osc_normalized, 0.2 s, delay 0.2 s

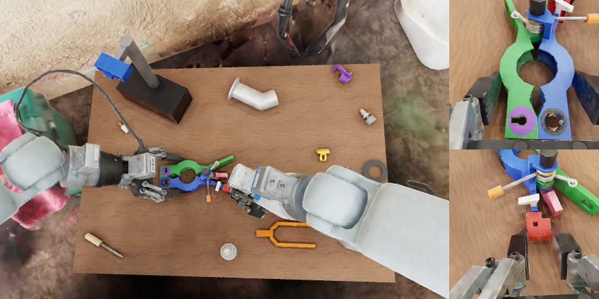R 293 -120 116, 20 57 -79, 95 -32 1, 21. L 318 -20 113, 6 -76 -64, -100 -8 0, 63. Camera 147 -199 967, 26 11 -96, 3 -99 -11

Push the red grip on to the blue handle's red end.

[0.008, 0.029, 0.001, 0.000, 0.000, 0.000, 0.87, 0.001, 0.002, 0.000, 0.000, 0.000, 0.000, 0.03]
